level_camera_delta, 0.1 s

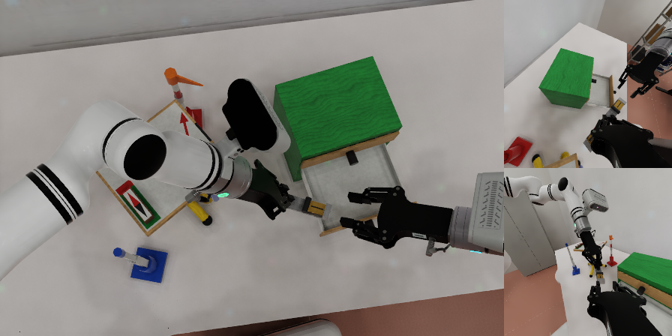R 150 748 138, -87 44 24, 35 19 92, 35. L 47 758 164, 52 85 4, 42 -22 -88, 12. Camera 935, 0 97 26, 100 0 0

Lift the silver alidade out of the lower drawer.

R496502495503500503501 L500500500500500500488
